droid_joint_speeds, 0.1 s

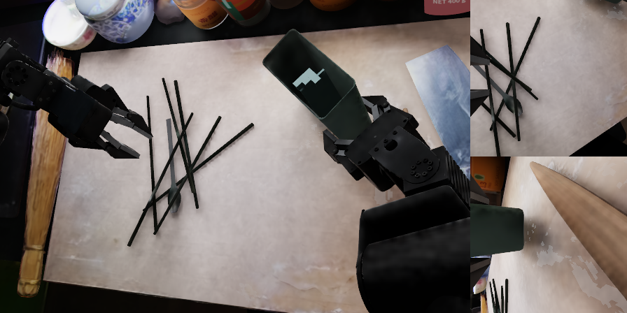R joints 21 -11 14 -119 -165 -35 -33, 361 -79 83, 57 57 -59, -71 71 -1, 58. L joints -15 56 -37 -113 -20 8 -83, 323 225 141, -16 -26 -95, -88 48 2, 27. Camera 144 -195 735, 23 39 -89, 9 -92 -37

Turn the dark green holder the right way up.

[0.01, 0.01, 0.03, -0.02, 0.06, -0.08, 0.04, 0.83, -0.08, -0.05, -0.10, 0.01, -0.18, -0.06, -0.06, 0.82]
